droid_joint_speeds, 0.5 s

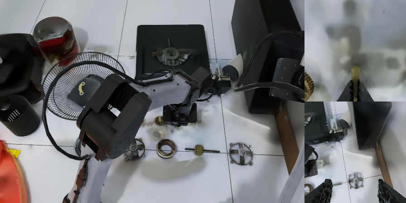R joints -21 71 107 -85 -8 -10, 251 -245 377, 66 -9 -74, -14 -99 0, 52. L joints -36 118 83 -48 -6 -41, 340 -47 16, 16 2 -99, 7 -100 -1, 6. Camera -96 -17 779, 55 7 -83, 12 -99 0

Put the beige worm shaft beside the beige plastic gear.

[0.00, 0.00, 0.00, 0.00, 0.00, 0.00, 0.45, 0.00, 0.00, 0.00, 0.00, 0.00, 0.01, 1.00]
